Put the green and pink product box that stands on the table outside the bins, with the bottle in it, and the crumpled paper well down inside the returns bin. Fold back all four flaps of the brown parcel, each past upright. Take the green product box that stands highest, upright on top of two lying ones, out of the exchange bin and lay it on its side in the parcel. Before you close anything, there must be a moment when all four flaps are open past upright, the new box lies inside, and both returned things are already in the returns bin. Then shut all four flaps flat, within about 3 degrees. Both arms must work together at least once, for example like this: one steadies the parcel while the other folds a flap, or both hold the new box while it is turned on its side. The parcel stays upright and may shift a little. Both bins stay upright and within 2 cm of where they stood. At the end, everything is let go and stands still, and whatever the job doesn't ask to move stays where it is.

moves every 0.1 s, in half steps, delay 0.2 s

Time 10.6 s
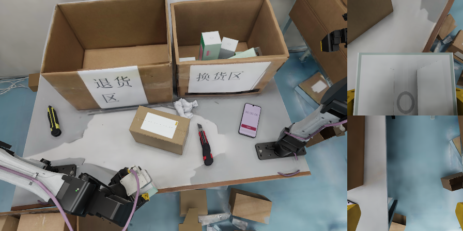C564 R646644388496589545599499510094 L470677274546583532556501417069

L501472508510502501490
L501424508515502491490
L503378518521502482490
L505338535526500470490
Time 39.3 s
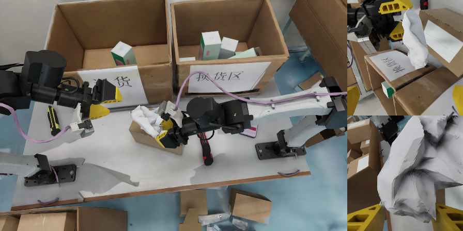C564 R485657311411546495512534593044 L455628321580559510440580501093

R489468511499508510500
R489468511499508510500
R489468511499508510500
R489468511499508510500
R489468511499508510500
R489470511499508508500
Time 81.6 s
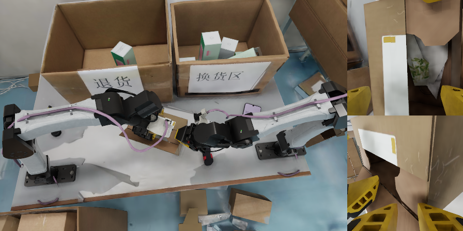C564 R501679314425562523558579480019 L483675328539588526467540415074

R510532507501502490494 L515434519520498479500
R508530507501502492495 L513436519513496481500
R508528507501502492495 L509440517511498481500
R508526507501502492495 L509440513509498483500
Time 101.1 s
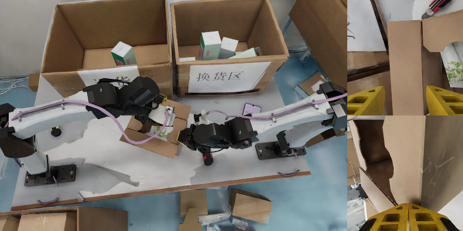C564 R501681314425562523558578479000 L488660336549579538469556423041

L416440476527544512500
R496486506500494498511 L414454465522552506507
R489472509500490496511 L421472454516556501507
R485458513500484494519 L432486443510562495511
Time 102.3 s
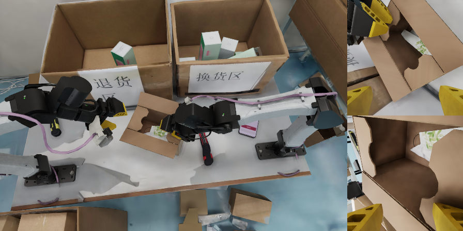C564 R490677321431571514570570485050 L453653321567573514434567467066

R410456523503498514508 L454500442499548492500
R408466525503498512511 L470498452498538494500
R410470527503498512511 L485498463496526496500
R424472522503498512506 L494502471496518498500
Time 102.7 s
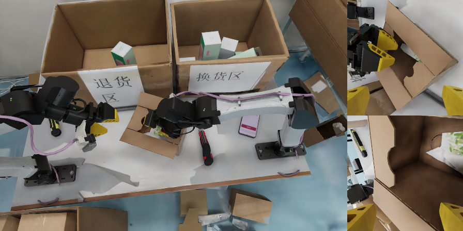C564 R478677324432572512570570486065 L447652316572569502432571481073

R445466514503498516500 L496502478496512500500
R461454507504498522500 L496502480496510500500
R457450507504498524500 L495500482494508500500
R451454508504498526500 L497500482494508500500
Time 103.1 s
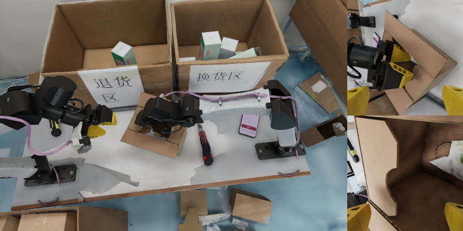C564 R471684327436576512575565485073 L446652314573569498432572486073

R445454512504498526500 L497500482494508500500
R437446513506500529500 L497500484496508500500
R435434515506500531500 L497500484496508500500
R437436513506500531500 L497500484496508500500
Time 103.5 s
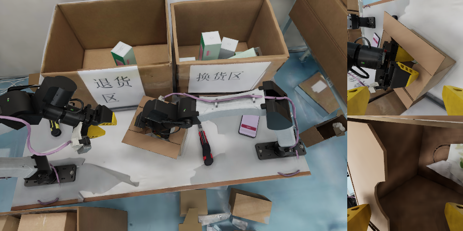C564 R470688327438577511576563485073 L446652314573569498432572486073

R441438514504500528500 L497500484494508500500
R443440514504500526500 L497500484494508500500
R445440514504500526500 L497500486496506500500
R447444512504500524500 L497500488
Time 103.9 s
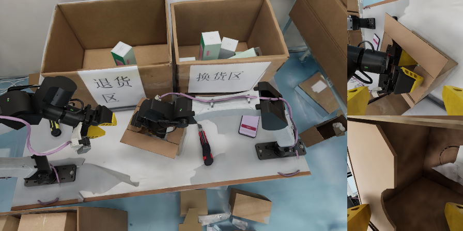C564 R466688328436576511575565485073 L446652313573569497432572486073

R453444510504498524500 L497500490
R457444509504498522500 L497500490
R465444507504498522500 L497500490
R465444505504500522500 L497500490
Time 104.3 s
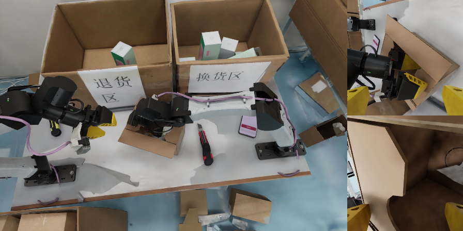C564 R463688329435575511574566485073 L446652313573569496432572486073

R465444505504500522500 L497500490
R465444505504500522500 L499500490
R465444507504500522500 L499500492
R465444505504500522500 L498500494
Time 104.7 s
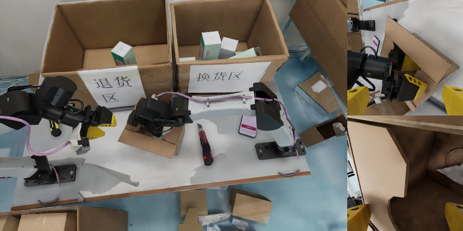C564 R463688329435575511574566486073 L446652313573569495432572487073

R465444505504500522500 L498500496
R465444505504500522500 L498500496
R465444505504500522500
R467444508504500522500
R467444506504500522500
R471446506504500520500
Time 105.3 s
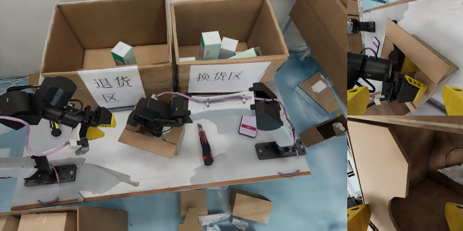C564 R462688329435575511574566486073 L445652312573568494432572487073

R471446506504500520500
R471446506504500520500
R473446506504500520500
R473446506504500520500
R473446506504500520500
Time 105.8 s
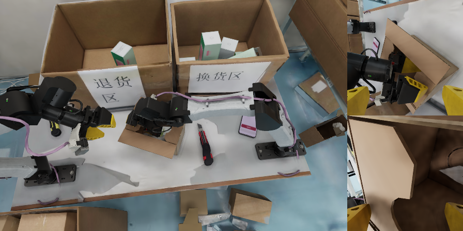C564 R462688329434575511573567486073 L445652312573568494432572487073

R473446506502500520500
R473446506502502520500
R476450504503502518500
R480456504503502516500
R482460505503502514500
R484460505503502514500
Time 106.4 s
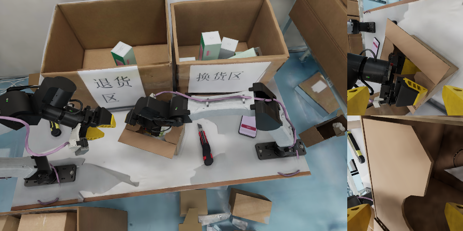C564 R461686329433573511572568487073 L445652312573568494432572487073

R484460505503502514500
R484462505503502514500
R484462505503502514500
R484462505503502514500
R484462505503502514500
R484462505503502514500
R486464503503502512500
R490468503501502510500
R494476504501500508500
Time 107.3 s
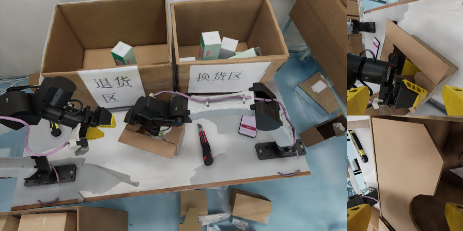C564 R460685329431571512570570487073 L445652312573568494432572487073

R498480502
R500484502
R502486502
R502486500
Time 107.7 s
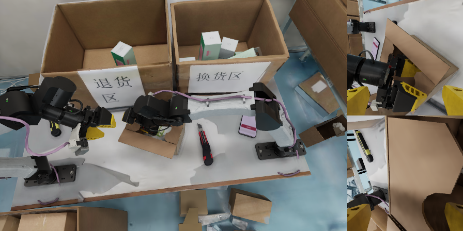C564 R458683330429569512568572487073 L445652312573568494432572487073

R502486500
R502488502
R502488500
R498482500
R492476499
R486472497
R484478497502498500500
R492492495
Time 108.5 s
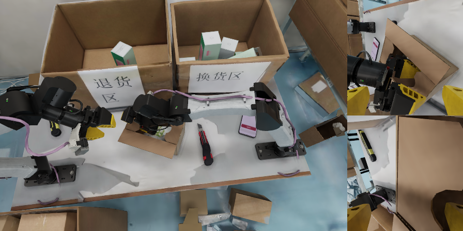C564 R457680330427567512566574487073 L445652312573568494432572487073

R502502498501498492500
R506502498501500490500
R508494499501500492500
R506488496500500494500
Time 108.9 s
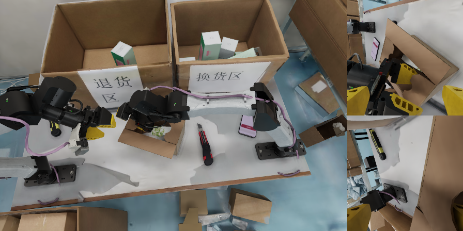C564 R454675330425565512564576488073 L445652312573568494432572487073

R506488498500500494500
R504486500500500496500
R500484502502500498500
R496486504502500500494
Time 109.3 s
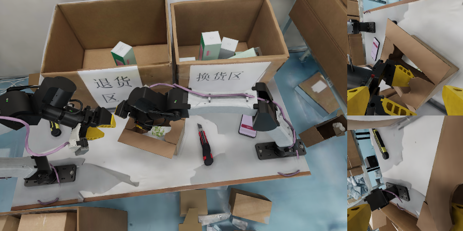C564 R454671330425565512564576488073 L445652312573568494432572487073

R492488503502500502494
R483494507504500504489
R475496510504498506493
R467506514503500508491
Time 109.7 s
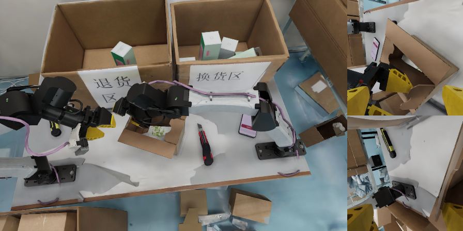C564 R453666330423562513561578488067 L445652312573568494432572487073

R461510517503500510495
R461518517503500512491
R461522515505498514494
R473514510503498512500
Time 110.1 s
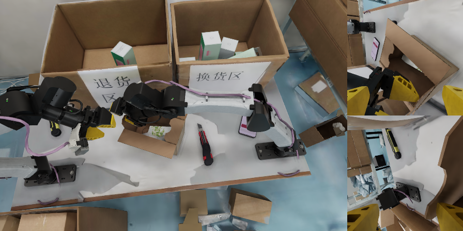C564 R448666332420559513558581489055 L445652312573568494432572487073

R484510505501498508500
R514496495502498500500
R541480485500498494500
R566462479501498490500
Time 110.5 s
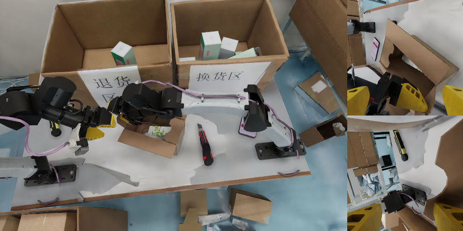C564 R444667333417554514553584490051 L445652312573568494432572487073

R561436483
R571412487510496503500
R579418488516492501500
R591438487521490494500
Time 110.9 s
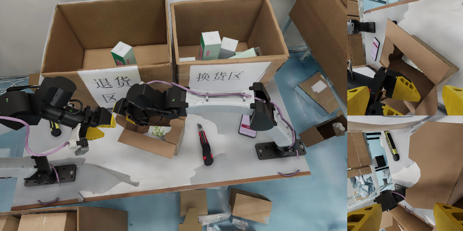C564 R451666333420558514557581490051 L445652312573568494432572487073

R571452487518492495500
R573456488521490494500
R581460488523488492500
R595460489527486490500
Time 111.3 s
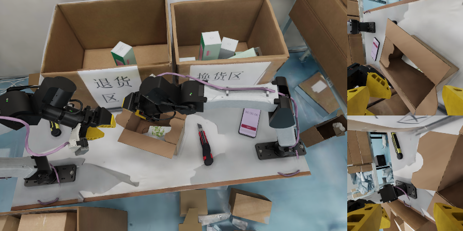C564 R461657332419557516558582498051 L445652312573568494432572487073

R579458490523488494500
R579452494525490494500
R583456496525490492500
R596466497527490488500
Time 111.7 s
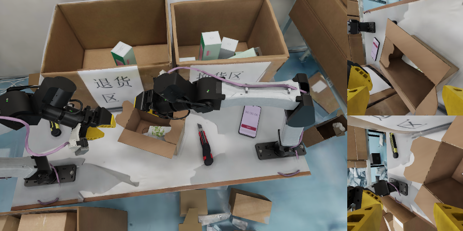C564 R472652332420558518560579510051 L445652312573568494432572487073

R581472496521492490500
R580468506523494488505
R581468514523496486505
R595474521525498482500
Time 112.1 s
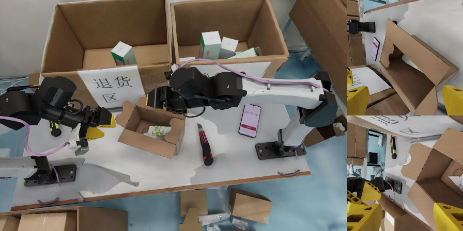C564 R483646332421558521561576521052 L445652312573568494432572487073

R583480518521498484500
R582478528519502483509 L525500512
R583480540521506482509 L548502524500502500500
R589478549522508478505 L570500535502504498500
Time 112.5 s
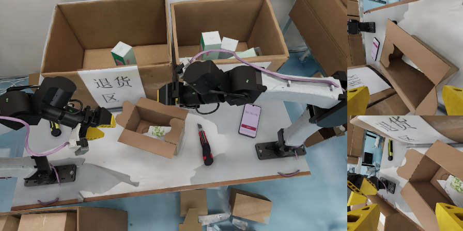C564 R492640334423559525564571530057 L445652312573568494431572487073

R575476538517506483500 L562490533504502494500
R577464540519508483509 L564482531507504492500
R579462544519508483509 L570478531509504491500
R588458553521512482505 L581480538509506493500
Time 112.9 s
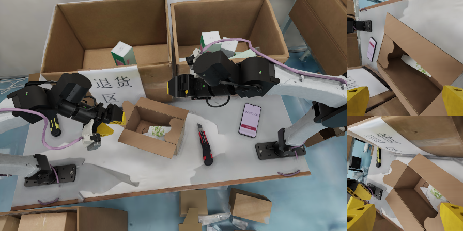C564 R501638341430563533571562533066 L453655316570571492429569486073

R577466542517510485500 L566488533506504494500
R579466540517510485509 L564488533506504494500
R581466542519508483509 L566486533506504494500
R588462553521510482505 L579486538506504494500
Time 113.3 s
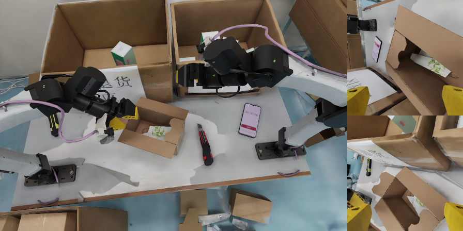C564 R510633349436564542577554535074 L462654321571570492430570488073

R575466540517508485500 L564490531506504494500
R575468540517510483509 L564494531506504494500
R577474546518510479509 L566494531506504496500
R582474556518512477505 L579490538506504494500
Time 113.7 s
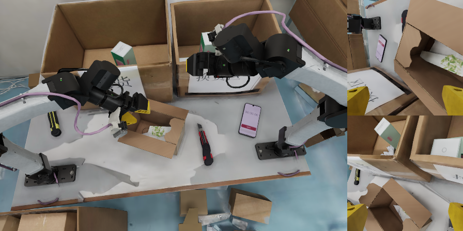C564 R519629357443565550582545535082 L472654325571570492430571490073

R571480546513510481500 L562496529504504496500
R558496549510510477505 L556510526
R552512556508512473505 L560516527504504500500
R551520570506514468500 L572520532504504498500
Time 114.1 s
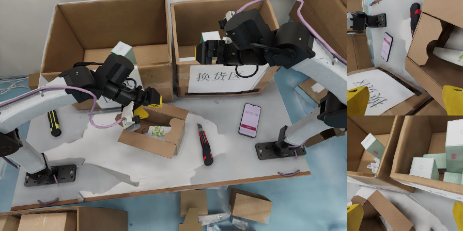C564 R528625366451565559587536532090 L481654330572568492431572493073

R540524555504512472500 L556520524
R528534552500510472500 L535540513
R520540554498510472500 L524552506
R517546563496514470500 L524566506
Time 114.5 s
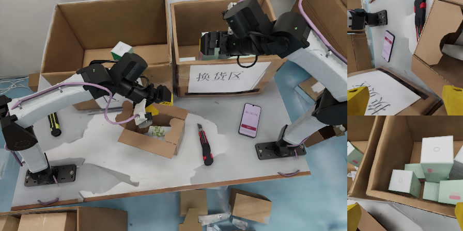C564 R534627376464568564593525526093 L490658334572569491431572494073

R518542554496512474500 L522558506
R517538543496510476500 L521528508504502494500
R518530531496508480500 L521508510504500494500
R516522531497508484500 L517506507
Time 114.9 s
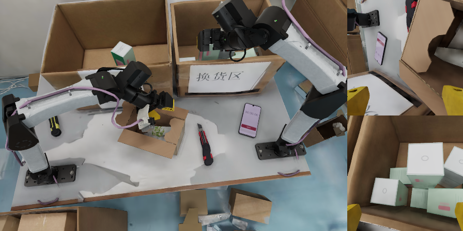C564 R534634386476573564597514521093 L490666334571570490430571494073

R516524527497508484500 L514510505
R514522521497508484500 L512512505
R515518515497506486500 L512512505
R515516513497506488500 L512512505
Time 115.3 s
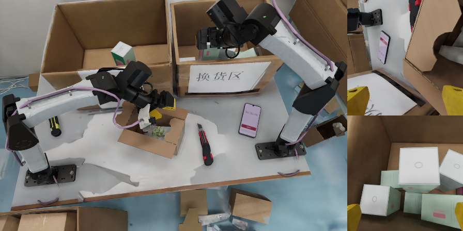C564 R535637391483575564598508517093 L491666335573568491431572495073

R517516511497506488500 L512512505
R515514513497506490500 L512512505
R513514513497506490500 L512512505
R513512509499506490500 L512512505
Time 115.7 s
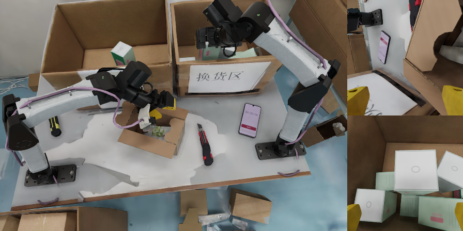C564 R535639394487576564599504515093 L491666335573568491431573495073

R514510503499504492500 L510510503
R514508499499502492500 L506502502
R514506497498502494500 L504494502
R514506497498502494500 L504492502
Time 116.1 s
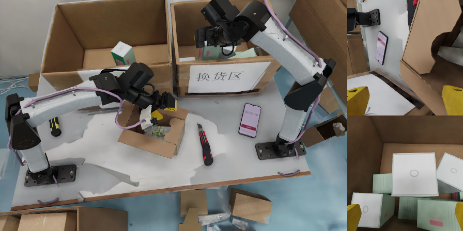C564 R535640396489576564599503514093 L492668335572569490430572495073

R512506497498502494500 L502494502
R512506497498502494500 L502494502
R514506497498504494500 L502494502
R514506497498504494500 L502494502
R512506497498504494500 L502494502
R512506497498502494500 L502494504
R512506497498502494500 L502494504
R512506497498502494500 L502494504
R512506497498502494500 L502494504
R511532513492504493500 L504504502
R510556529488504493500 L506514498502500498500
R506554527488502495500 L504516498
R495570534484500495500 L502528496
